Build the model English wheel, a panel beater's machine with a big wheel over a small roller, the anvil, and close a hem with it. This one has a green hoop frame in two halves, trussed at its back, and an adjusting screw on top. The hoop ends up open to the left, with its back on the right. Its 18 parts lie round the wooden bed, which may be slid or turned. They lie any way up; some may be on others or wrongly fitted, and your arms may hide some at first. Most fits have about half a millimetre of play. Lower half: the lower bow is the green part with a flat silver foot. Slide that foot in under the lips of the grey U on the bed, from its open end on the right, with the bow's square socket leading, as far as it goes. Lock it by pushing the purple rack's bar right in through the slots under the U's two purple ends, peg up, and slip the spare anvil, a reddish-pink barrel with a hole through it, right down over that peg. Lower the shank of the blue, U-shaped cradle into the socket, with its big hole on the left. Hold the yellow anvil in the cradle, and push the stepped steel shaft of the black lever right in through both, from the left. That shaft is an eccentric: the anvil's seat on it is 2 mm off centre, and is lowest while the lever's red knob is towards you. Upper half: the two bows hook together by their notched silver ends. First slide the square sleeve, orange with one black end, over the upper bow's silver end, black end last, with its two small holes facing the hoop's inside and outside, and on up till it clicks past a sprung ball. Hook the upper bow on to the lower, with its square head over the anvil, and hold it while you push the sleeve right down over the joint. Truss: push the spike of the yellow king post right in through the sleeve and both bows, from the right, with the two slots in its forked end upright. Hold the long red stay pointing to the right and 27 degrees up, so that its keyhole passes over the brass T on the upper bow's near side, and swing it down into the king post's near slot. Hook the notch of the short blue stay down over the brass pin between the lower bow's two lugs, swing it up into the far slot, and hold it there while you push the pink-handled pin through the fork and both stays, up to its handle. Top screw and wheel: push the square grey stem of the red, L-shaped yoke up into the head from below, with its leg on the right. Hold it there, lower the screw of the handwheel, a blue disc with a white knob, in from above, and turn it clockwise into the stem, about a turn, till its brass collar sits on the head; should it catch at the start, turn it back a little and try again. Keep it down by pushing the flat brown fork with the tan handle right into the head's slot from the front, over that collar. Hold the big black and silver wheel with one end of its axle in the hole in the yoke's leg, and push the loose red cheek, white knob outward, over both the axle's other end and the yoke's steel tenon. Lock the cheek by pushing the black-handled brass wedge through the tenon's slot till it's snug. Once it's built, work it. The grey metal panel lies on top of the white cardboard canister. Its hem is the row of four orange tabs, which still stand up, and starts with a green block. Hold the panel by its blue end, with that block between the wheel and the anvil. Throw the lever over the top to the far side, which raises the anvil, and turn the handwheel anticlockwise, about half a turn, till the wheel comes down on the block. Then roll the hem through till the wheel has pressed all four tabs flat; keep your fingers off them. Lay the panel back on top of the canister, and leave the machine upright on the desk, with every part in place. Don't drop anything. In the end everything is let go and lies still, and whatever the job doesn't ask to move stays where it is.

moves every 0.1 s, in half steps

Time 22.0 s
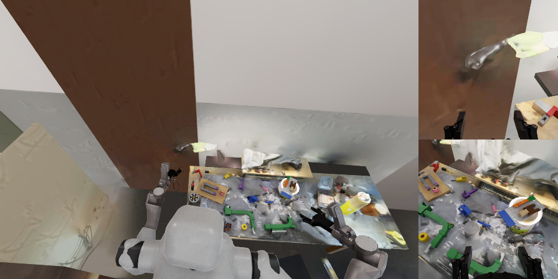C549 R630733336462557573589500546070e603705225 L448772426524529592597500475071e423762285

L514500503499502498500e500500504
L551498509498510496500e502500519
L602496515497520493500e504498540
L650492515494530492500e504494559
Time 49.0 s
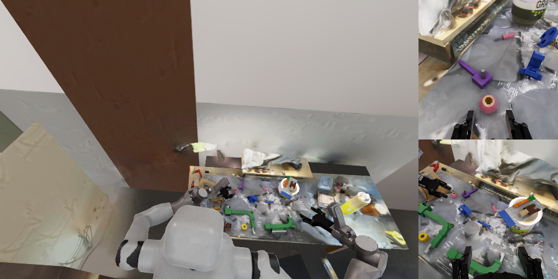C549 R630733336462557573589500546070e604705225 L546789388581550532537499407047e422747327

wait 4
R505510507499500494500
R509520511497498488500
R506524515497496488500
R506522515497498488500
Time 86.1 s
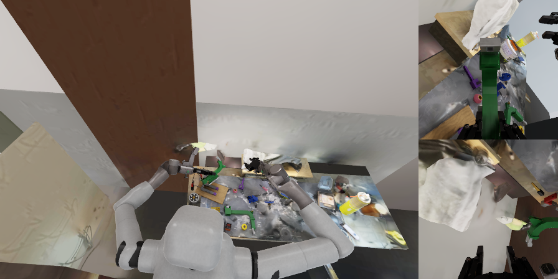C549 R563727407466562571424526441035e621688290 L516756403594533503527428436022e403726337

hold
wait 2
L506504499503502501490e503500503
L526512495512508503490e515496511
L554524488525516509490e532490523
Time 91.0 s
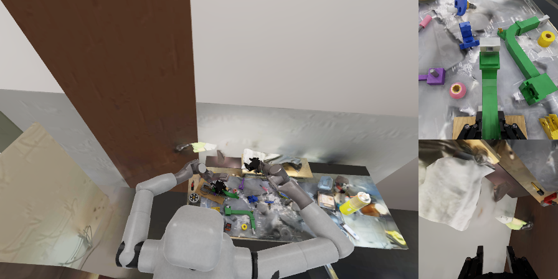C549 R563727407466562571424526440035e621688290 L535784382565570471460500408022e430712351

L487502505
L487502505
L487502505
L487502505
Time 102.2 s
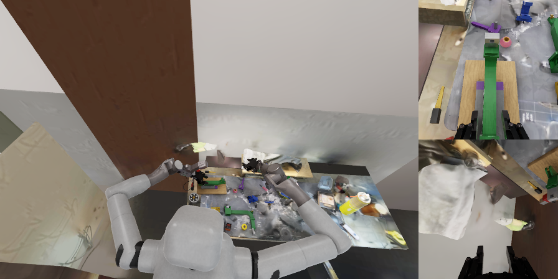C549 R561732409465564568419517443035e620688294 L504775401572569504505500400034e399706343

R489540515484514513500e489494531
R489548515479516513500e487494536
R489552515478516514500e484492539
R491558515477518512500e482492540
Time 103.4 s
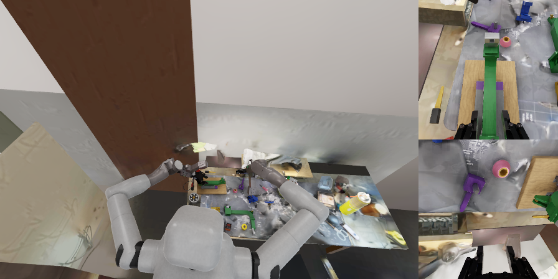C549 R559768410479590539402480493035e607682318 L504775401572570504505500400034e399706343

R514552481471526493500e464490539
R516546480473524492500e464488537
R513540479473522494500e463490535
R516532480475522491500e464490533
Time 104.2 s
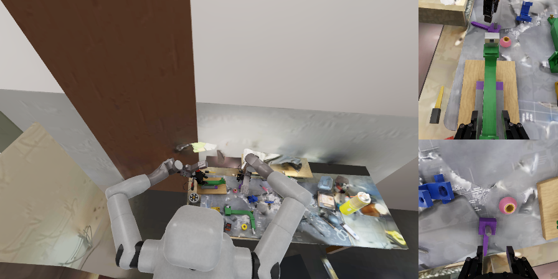C549 R562781401495600508405493529035e593679330 L504775401572570504505500400034e399706343

R508506488486512493500e475492517
R506504489489510494500e478496514
R504502494491508495500e483496512
R504502494494506496500e488498507
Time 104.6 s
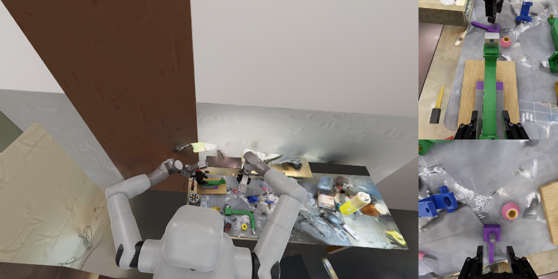C549 R563782399499600501407499536035e589678333 L504775401572570504505500400034e399706343

Re493498505
Re496500502
hold
hold
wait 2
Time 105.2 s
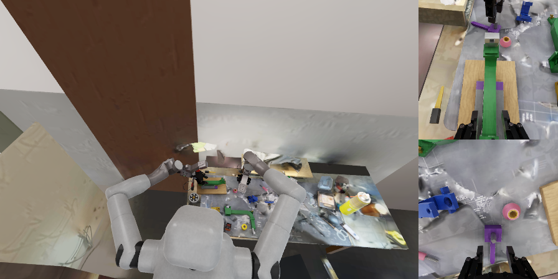C549 R563782398500600500407500537035e589678333 L504775401572570504505500400034e399706343

R500498500500500500513
R500500500500500500513
R500500500500500500509
hold
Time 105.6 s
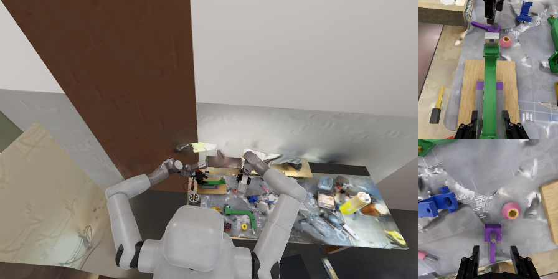C549 R563782399500600500407500537046e589678333 L504775401572570504505500400034e399706343

hold
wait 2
R499510498
R501520497
R503528497
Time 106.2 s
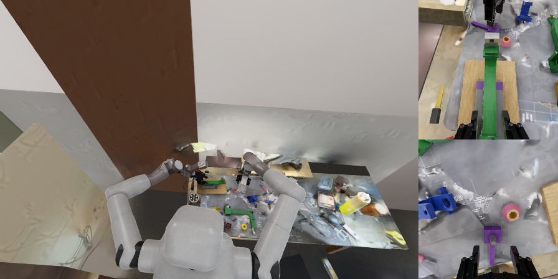C549 R563784399499600501407499537047e589679334 L504775401572570504505500400034e399706343

R504528498497500499500e509542501
R502528499e511546500
R495530498
R498528496
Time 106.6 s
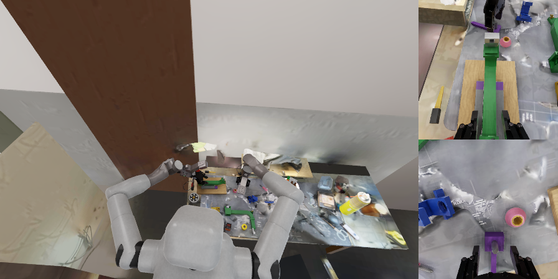C549 R564789398500600499407500537047e590685334 L504775401572570504505500400034e399706343

R499526498
R500526500
R499526498
R499516498499500498493e502520499
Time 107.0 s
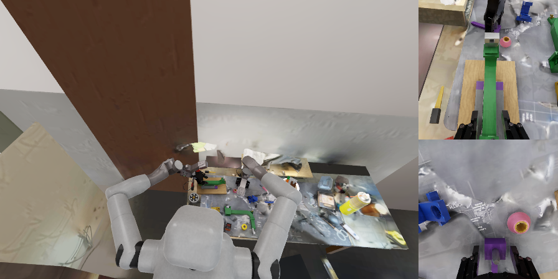C549 R564794398500600499407501537046e589688334 L504775401572570504505500400034e399706343

R499506498499498498493e506514498
R498502501501500502495
hold
hold
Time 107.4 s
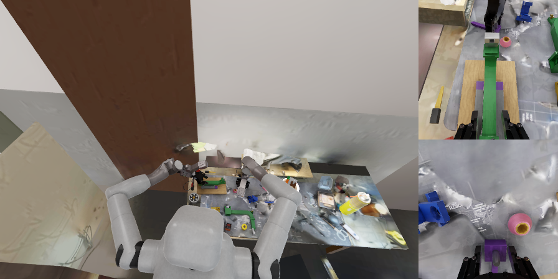C549 R564794398500600500407500537041e589690334 L504775401572570504505500400034e399706343

hold
R500502500500500500491
R500502500500500500491
R500500500500500500480
R500500500500500500484
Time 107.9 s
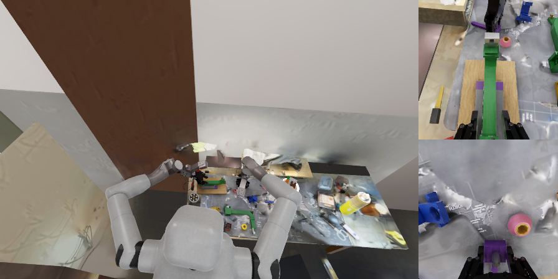C549 R564795398500600499407500537032e590690334 L504775401572570504505500400034e399706343

R500500500500500500487
R500500500500500500487
R500500500500500500487
R500496500
R500492500
R498476501
R499460503
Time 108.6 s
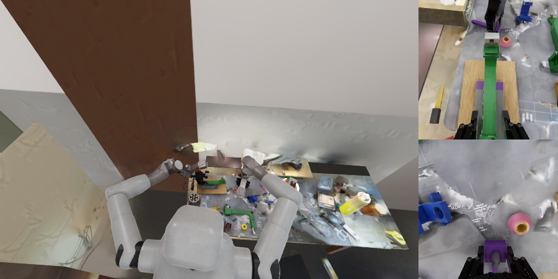C549 R564792398501600499407501537032e590688334 L504775401572570504505500400034e399706343

R499452503
R499454503
R499454503
R499454503
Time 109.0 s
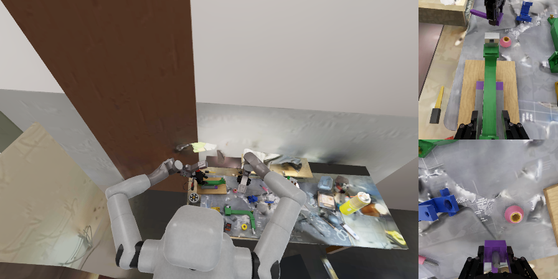C549 R564783398500600499407501537032e592684332 L504775401572570504505500400034e399706343

R499454503
R499454503
R499452503
R499452503
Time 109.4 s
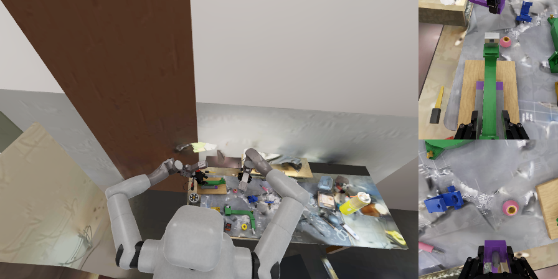C549 R564775398500600499407501537032e593680331 L504775401572570504505500400034e399706343

R499472503
R499490503
hold
hold
L477490503500496500500e483500490
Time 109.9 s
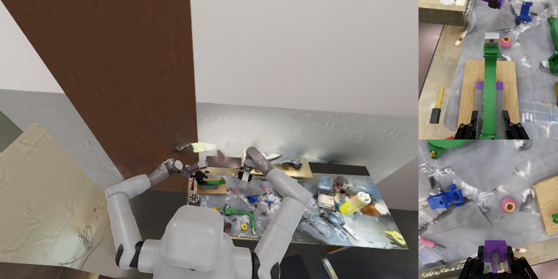C549 R564772398500600500407500537032e593678331 L503775401572570504506500400034e398706343

L438472507499492503500e454498469
L428464509499490503500e448496465
L462476508502494499500e472498479
L493492499
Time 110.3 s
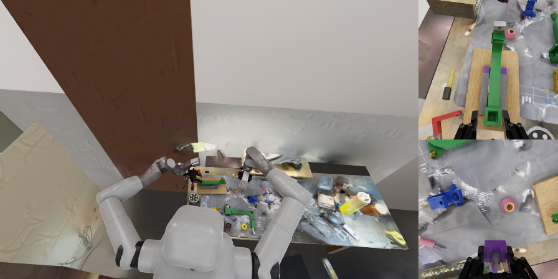C549 R564772398500600500407500537032e593678331 L493770402570571507510500401034e391705338

L503500497
hold
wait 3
R489502494499496498490e496498502
R460510473497486493490e488496507
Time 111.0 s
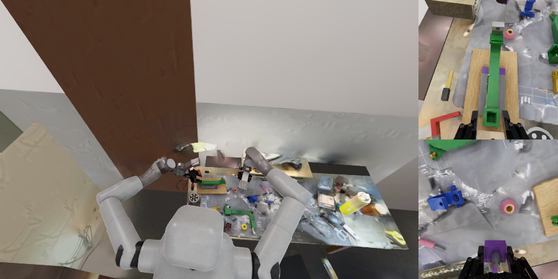C549 R562773397502600499406502535032e592678331 L493770402571570507510500401034e391705338

R426518444493474488490e478496514
R402522418490464482490e469494520
R396520403491458480490e462494523
R403516396494456481490e461492521
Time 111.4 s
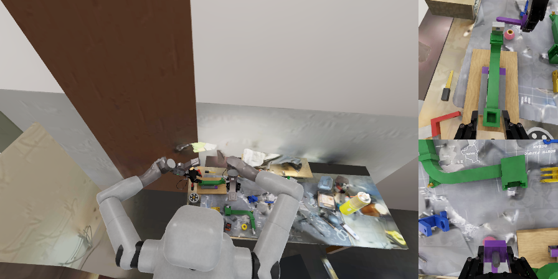C549 R544777380516599495402516511032e587677334 L493770402571570507510500401034e391706338

R424512398495458483490e464492518
R446506414496466484490e471494514
R467502447499478492490e480498509
R485500480499490498490e493500503
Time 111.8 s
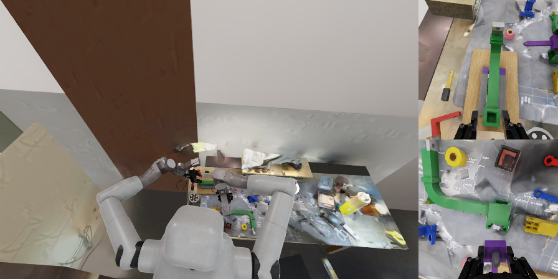C549 R535778365525597497404525491032e582676337 L493770402571570507510500401034e391706338

R497500497
hold
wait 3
R478516509502504510490e502518504
R434550528506510530490e507554506
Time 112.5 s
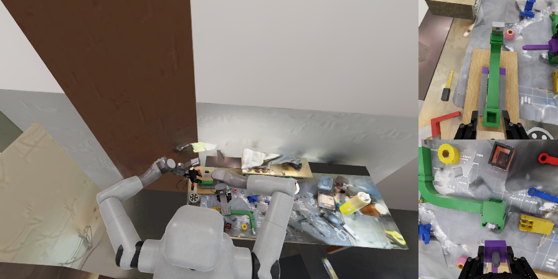C549 R531780368519598498402519492032e582678337 L493770402571570507510500401034e391706338

R410572538507514543490e509582507
R429562528502512536490e508572503
R471532508498508516490e504538500
R494510501
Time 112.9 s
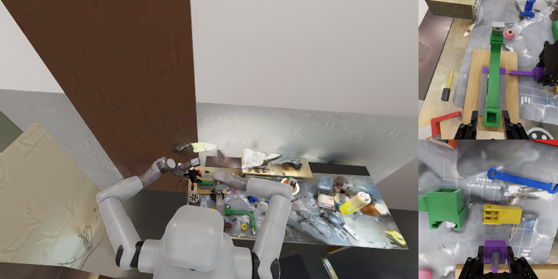C549 R520790372500600500400500499032e583689338 L493770402571570507510500401034e391706338

hold
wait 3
R500502500
R502504504
R500506504
